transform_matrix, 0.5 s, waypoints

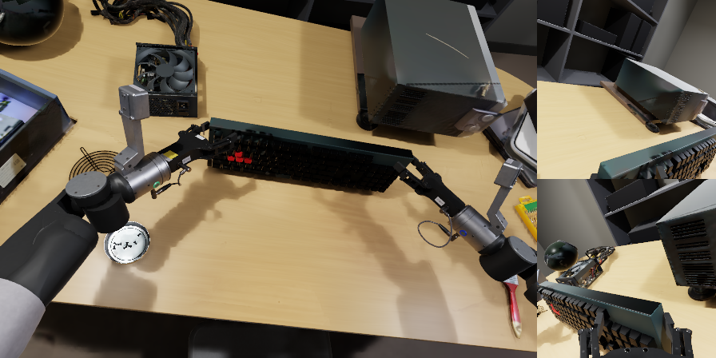R 460 -231 150, 83 55 -10, 47 -78 -41, 70. L 527 175 147, 65 -74 -18, -64 -66 39, 70. Camera 135 205 726, 44 -19 -88, -7 -98 18
right matrix: 0.306 0.468 0.829 0.460 -0.294 -0.782 0.549 -0.231 0.906 -0.411 -0.102 0.150; gripper: 0.070
left matrix: 0.411 -0.636 0.653 0.527 0.142 -0.663 -0.735 0.175 0.900 0.395 -0.182 0.147; gripper: 0.070

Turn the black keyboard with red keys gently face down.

right matrix: 0.137 0.559 0.818 0.394 -0.269 -0.774 0.574 -0.212 0.953 -0.298 0.045 0.146
left matrix: 0.238 -0.726 0.646 0.460 0.170 -0.623 -0.763 0.171 0.956 0.291 -0.024 0.144
